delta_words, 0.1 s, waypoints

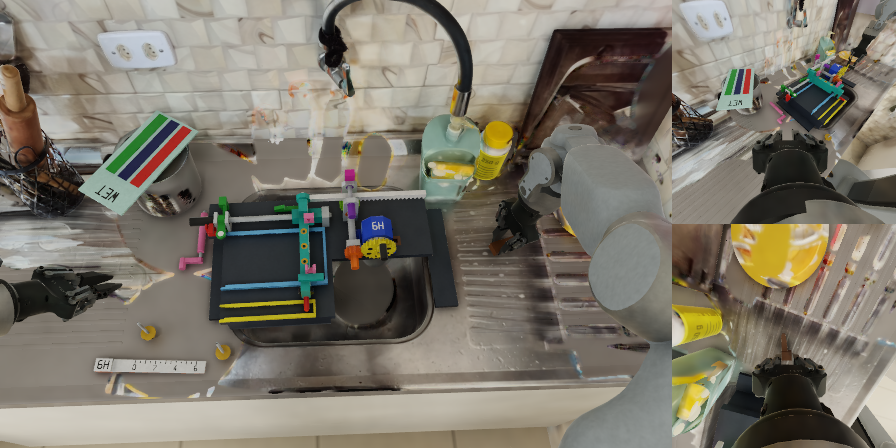R 322 926 457, -10 99 -2, 35 1 -94, 23. L -362 784 324, 44 75 49, 78 -4 -63, 22. Camera 952, 0 88 48, 100 0 0

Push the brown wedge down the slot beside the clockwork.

R left 14 up 35 near 5 tipaway 0 close 23 L right 41 up 17 near 6 tipaway 3 cw 6 tipright 12
